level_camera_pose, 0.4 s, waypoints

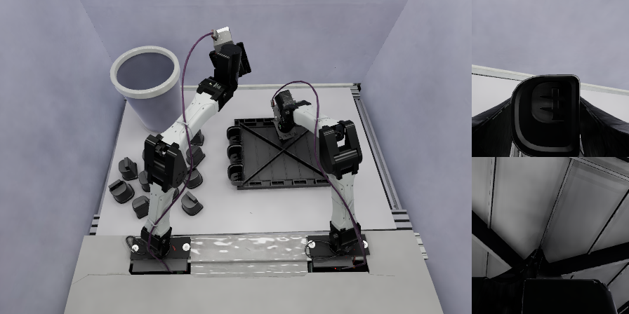R 194 938 607, -10 96 27, 94 0 34, 0. L -7 623 736, 4 19 98, 95 -32 2, 61. Camera 960, 0 87 49, 100 1 0
R548735402490596527594500534000 L498656434504519598595468502061

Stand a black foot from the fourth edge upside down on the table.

R550740397492597522594500534000 L500686434503544590598482505020
